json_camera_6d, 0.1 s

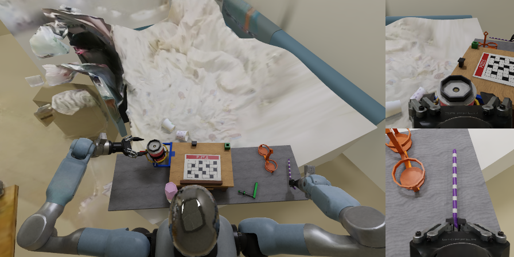R 544 302 1189, 9 21 97, 99 13 -11, 7. L -250 92 1133, 82 1 57, 36 76 -54, 84. Camera 1296, -2 -56 -83
{"right": {"position": [0.544, 0.302, 1.189], "rotation": [0.149, -0.969, 0.200, 0.985, 0.128, -0.115], "gripper": 0.007}, "left": {"position": [-0.250, 0.092, 1.133], "rotation": [0.437, -0.646, -0.625, 0.361, 0.763, -0.536], "gripper": 0.084}}

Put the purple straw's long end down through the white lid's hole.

{"right": {"position": [0.543, 0.299, 1.187], "rotation": [0.150, -0.969, 0.198, 0.985, 0.129, -0.113], "gripper": 0.000}, "left": {"position": [-0.250, 0.092, 1.133], "rotation": [0.437, -0.645, -0.627, 0.360, 0.764, -0.535], "gripper": 0.085}}
